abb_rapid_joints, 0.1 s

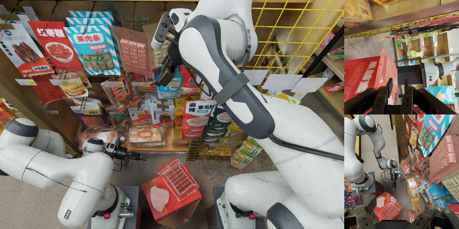R joints 5 -33 21 -112 35 99 -53, 319 54 1154, 10 49 -87, 98 -20 0, 88. L joints -108 -73 149 -135 -14 130 76, 252 168 490, -17 -98 -14, -17 -11 98, 28. Camera -152 18 1682, 51 -1 -86, 0 -100 1
T_ROB_R: MoveAbsJ [5.1,-32.6,21.3,-112.1,34.9,99.0,-53.2], vmax, fine, tool0;
T_ROB_R: g_MoveTo 87.8;
T_ROB_L: MoveAbsJ [-108.2,-73.0,149.3,-134.9,-14.1,130.3,75.6], vmax, fine, tool0;
T_ROB_L: g_MoveTo 27.9;

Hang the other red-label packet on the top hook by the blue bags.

T_ROB_L: MoveAbsJ [-110.9,-82.5,152.6,-126.0,-12.9,127.0,73.0], vmax, fine, tool0;
T_ROB_L: g_MoveTo 27.5;
